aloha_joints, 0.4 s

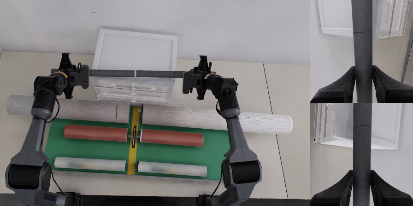R joints 15 101 -96 16 50 -96, 474 -192 280, 61 27 -75, 77 3 64, 27. L joints -6 95 -89 -4 48 90, 458 266 283, 65 -7 -76, -76 -1 -65, 27. Camera -15 0 1124, 39 -5 -92, 2 -100 6
[-0.101, 1.659, -1.545, -0.075, 0.831, 1.568, 0.27, 0.259, 1.758, -1.670, 0.273, 0.869, -1.673, 0.27]

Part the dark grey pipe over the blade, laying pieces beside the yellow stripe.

[-0.091, 1.529, -1.382, -0.105, 0.884, 1.597, 0.00, 0.287, 1.590, -1.447, 0.243, 0.870, -1.613, 0.00]
